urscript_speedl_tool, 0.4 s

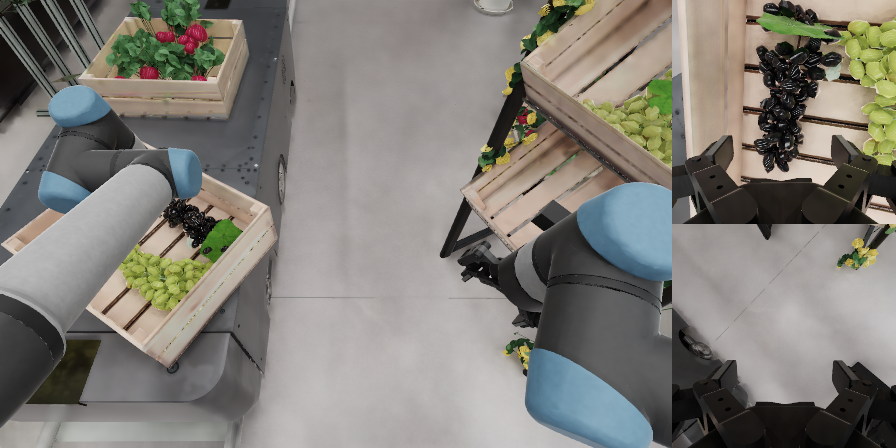R 231 508 218, 0 97 23, 71 16 -69, 85. L -381 641 517, 8 98 16, -42 18 -89, 85. Camera 800, 0 82 57, 100 0 0

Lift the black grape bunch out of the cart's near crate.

speedl(in_tool([0.030, -0.048, 0.006, 0.25, 0.22, 0.06]), a=5) # right
rq_move(0) # right
speedl(in_tool([0.003, 0.000, 0.026, 0.00, 0.01, 0.02]), a=5) # left
rq_move(0) # left
